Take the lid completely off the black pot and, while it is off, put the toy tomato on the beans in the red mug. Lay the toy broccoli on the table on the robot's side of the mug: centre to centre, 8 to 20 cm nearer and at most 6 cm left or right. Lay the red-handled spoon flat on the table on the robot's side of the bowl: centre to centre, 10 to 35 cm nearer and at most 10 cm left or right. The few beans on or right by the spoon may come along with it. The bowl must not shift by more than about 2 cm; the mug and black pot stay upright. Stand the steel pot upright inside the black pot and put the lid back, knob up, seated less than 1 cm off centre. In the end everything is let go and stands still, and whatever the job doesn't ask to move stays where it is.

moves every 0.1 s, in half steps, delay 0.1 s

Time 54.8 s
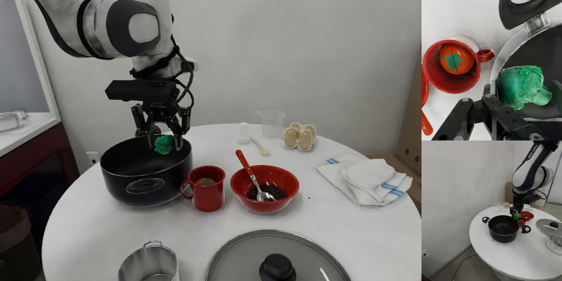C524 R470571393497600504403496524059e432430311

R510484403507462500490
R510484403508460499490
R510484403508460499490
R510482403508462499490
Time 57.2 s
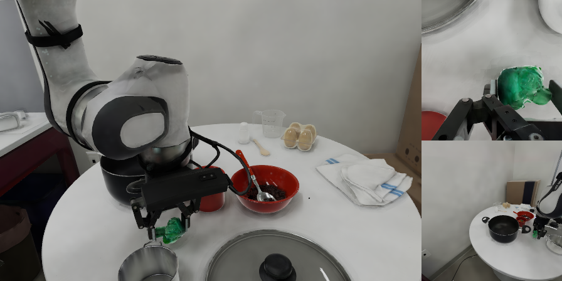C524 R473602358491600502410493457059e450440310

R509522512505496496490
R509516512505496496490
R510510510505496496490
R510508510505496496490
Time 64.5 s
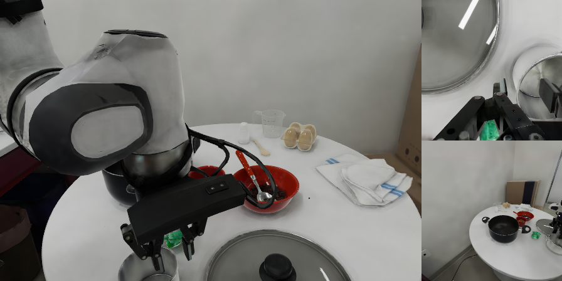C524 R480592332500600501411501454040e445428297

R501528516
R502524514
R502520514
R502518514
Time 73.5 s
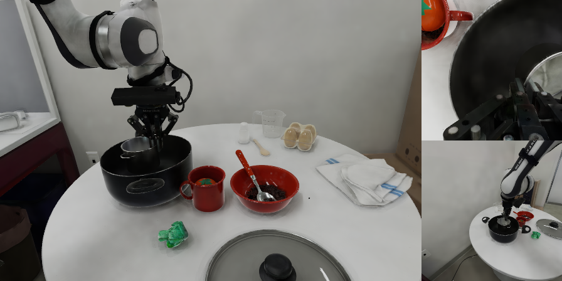C524 R461580412496600500400496502004e437442323

R511572516500504490496
R509566512499504492496
R508562513499504492496
R508556513500502493496
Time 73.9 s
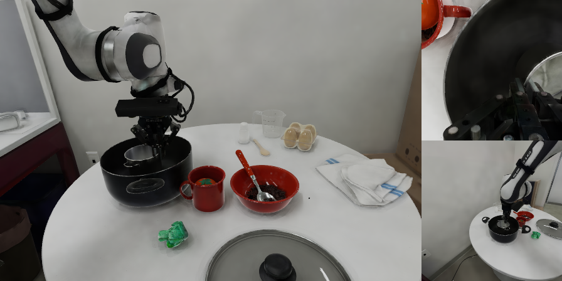C524 R461586413496600500400496503004e438446326

R509552512502502491496
R508550509502502491496
R507550508500502490496
R507548508500502490496
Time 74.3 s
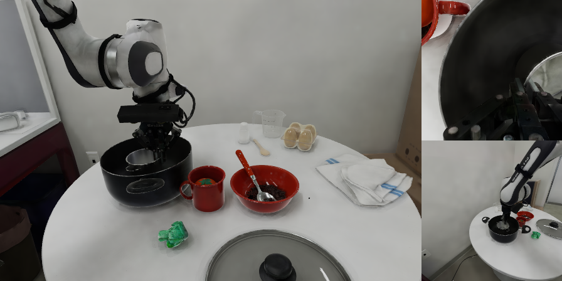C524 R461590414497600500400497503004e439449327

R507544508499502492496
R507538508500502493496
R507534508500502493496
R506530505500502493496
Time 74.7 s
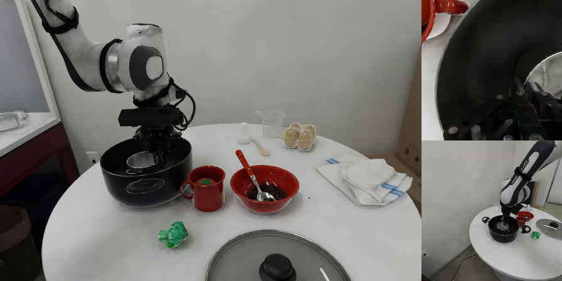C524 R461591414497600500400497503004e439450328

R506530505500502493496
R505530504500502493496
R505528504500502493496
R502520504
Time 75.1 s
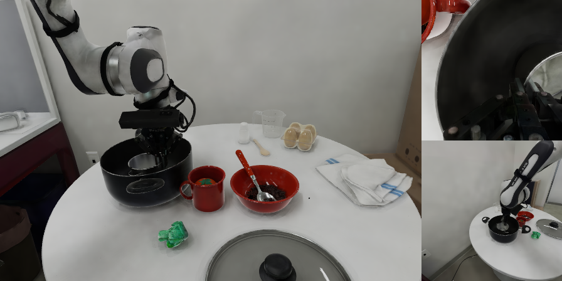C524 R462594414499600500400499503004e439451329

R500510503
R500504503
R501506498
R502506497
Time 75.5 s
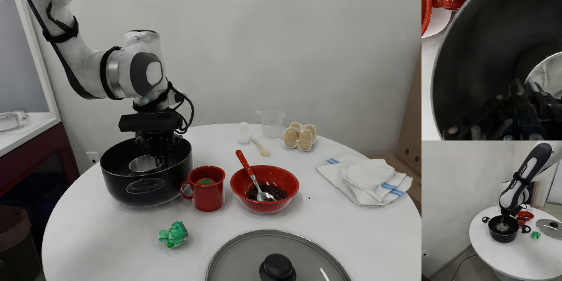C524 R462594415500600500400500504004e438452330

R501506496500502500520
R501506496500500500520
R500506497500500500518
R498500499500500500509
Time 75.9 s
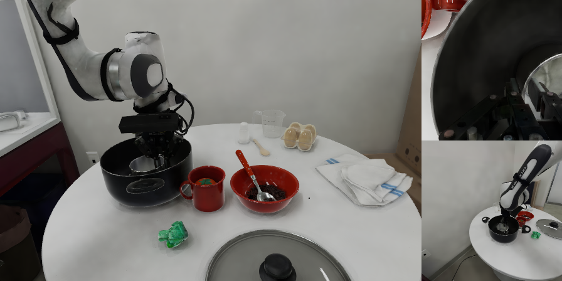C524 R462596414500600500400500504023e438452330

R499492502
R499490502
R499490502
R498492499
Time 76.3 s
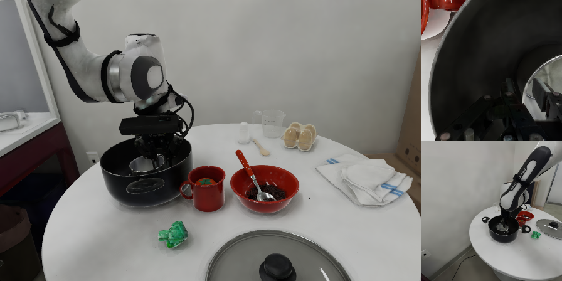C524 R462596415500600501400500504024e438453330

R498492496
R498492496
R498494496
R498494496
R498496493
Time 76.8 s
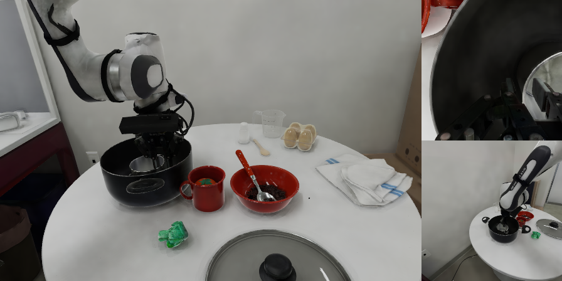C524 R462595415501600501400501504024e438453330

R498498493
R496498492
R496500492
R498500493
hold
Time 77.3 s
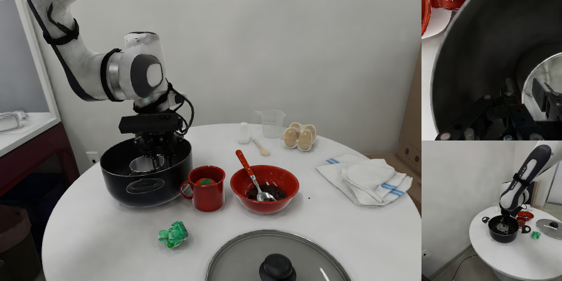C524 R462595415501600500400500504024e438452330

hold
hold
hold
hold
R502488501500500500540
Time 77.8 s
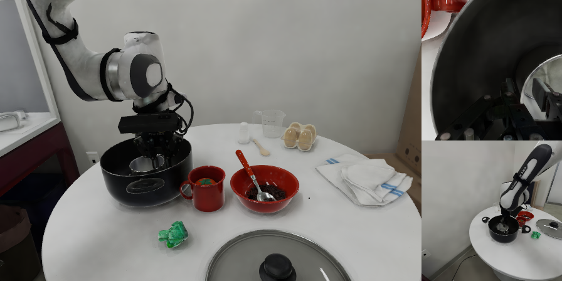C524 R462595414500600500400500504024e438452330

R502476501500500500540
R500458500500500500540
R500444497500500500534
R505430486500504503525
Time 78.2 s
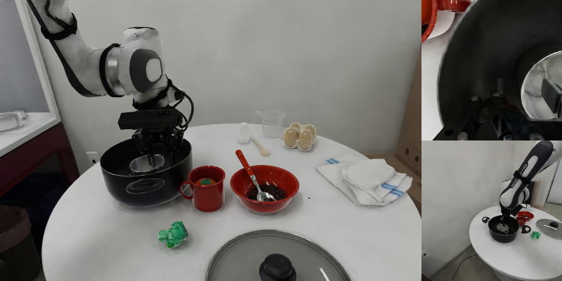C524 R463590415501600500400501504053e437449328

R511420476500506503517
R523426455500510503508
R534434441500510503500
R542452427502512504500
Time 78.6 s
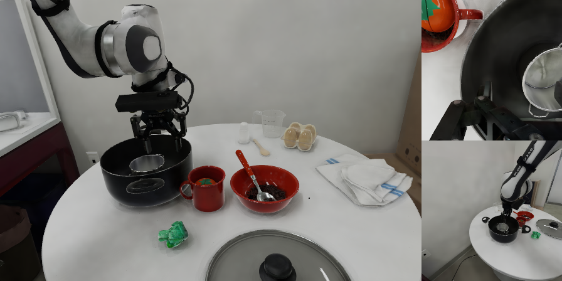C524 R466579411502600499400502508070e436442323

R546466422502512504500
R548480419502512504500
R550488420503512502500
R551494425505510504500
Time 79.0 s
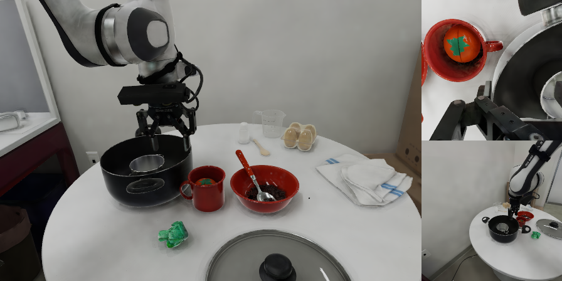C524 R474575398501600497401502517070e438436316

R551498431506510502500
R552502434506508502500
R553504432507510500500
R556504432507510500500
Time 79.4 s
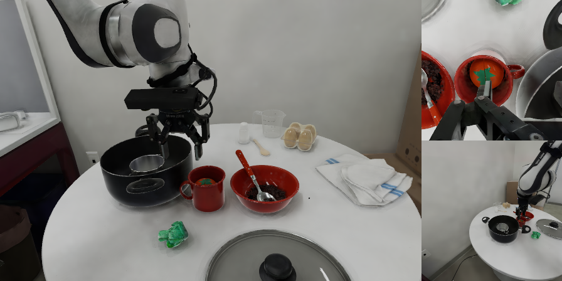C524 R482576386500600497403501525070e439433311

R557504430507510500500
R559504431507510500500
R559504431507512500500
R559506431507512500500
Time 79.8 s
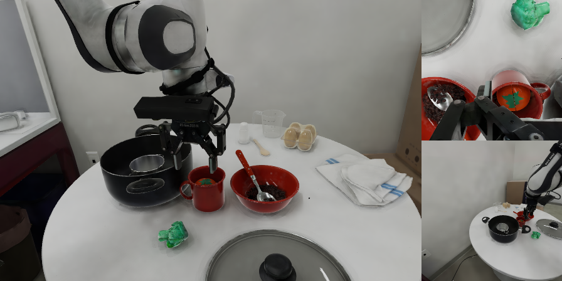C524 R491577373500600497406501534070e442431306

R560506433507512500500
R560506433507510498500
R560504433507510498500
R560504433507510498500
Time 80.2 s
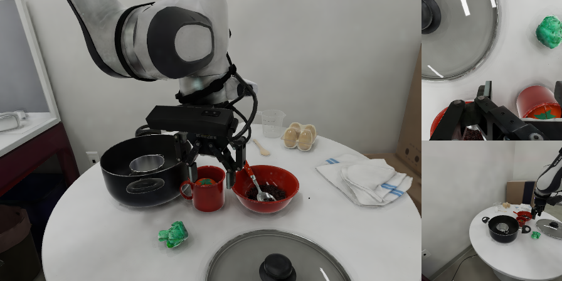C524 R499578362500600497409501541070e444431303

R560504433507510498500
R562506434507510498500
R562506434506508499500
R563508435506508499500
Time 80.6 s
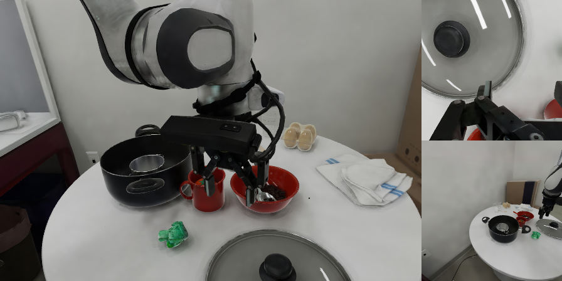C524 R508579349499600497413501549070e447430299

R563508435507508498500
R548508459507504498500
R545510463507502498500
R540510470507500498500
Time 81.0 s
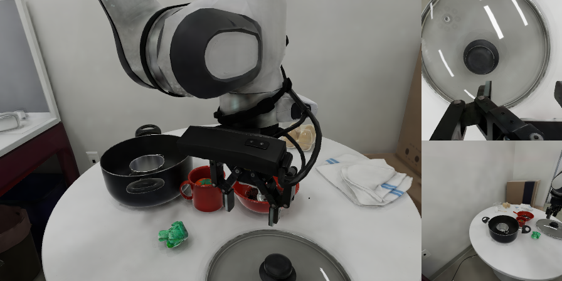C524 R514579340499600497416500554070e449430296

R542512471507500498500
R538512476
R534516481
R531520486504498498500
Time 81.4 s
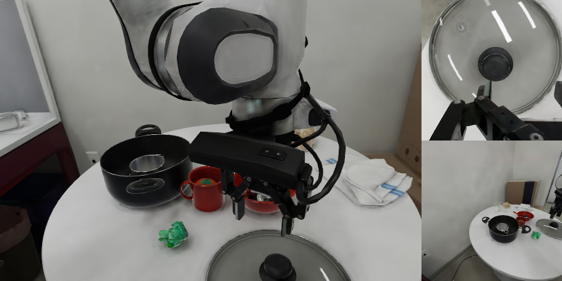C524 R517579335499600498417500555070e450430294

R530524490
R529526492505498496500
R529526494505496496500
R531524496505496496500
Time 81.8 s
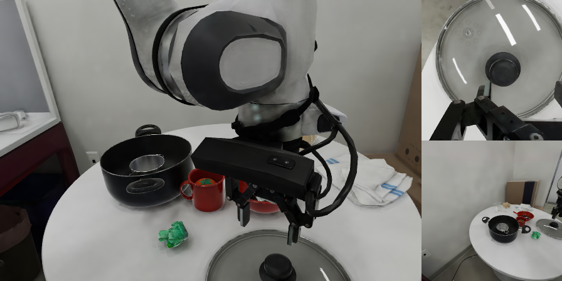C524 R518581332499600498418500557070e451431293

R532524494505496496500
R530522497505496496500
R529520502505496496500
R526518505504496498500
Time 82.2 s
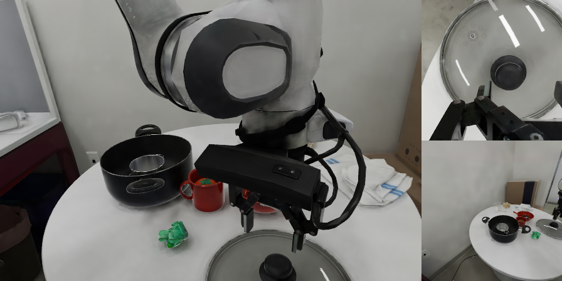C524 R519582331499600498418500557070e452431293

R524516508504494498500
R524514508504494498500
R526514509504494498500
R521514508504496498500
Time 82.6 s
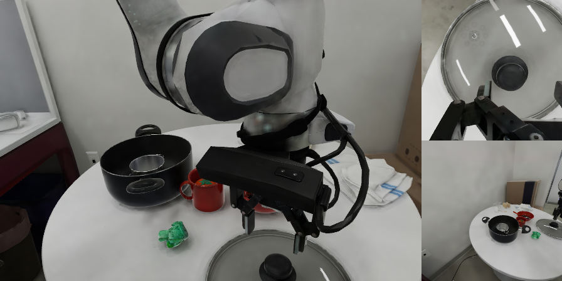C524 R520582331499600498417500556070e453432293

R515512506
R508508506
R501502506
R498498506
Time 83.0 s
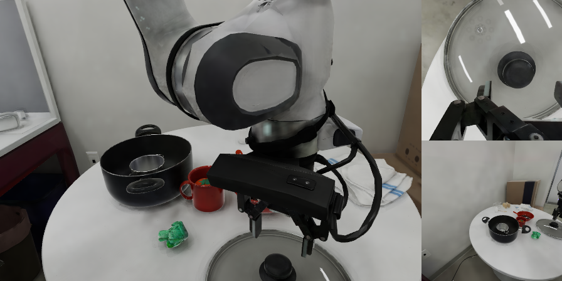C524 R523584331500600499417500555070e455434294

R496496505
R497496500
R497496498
R497496498
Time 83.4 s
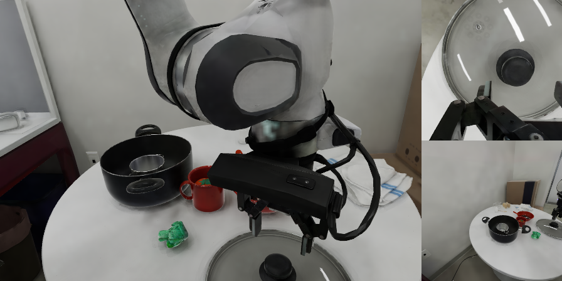C524 R523584332500600500416500555070e455434294

R497496498
R496496499
R496496499
R497496498
R497496498
R497496498
R497496498
R497496498
R497498498
R497498498
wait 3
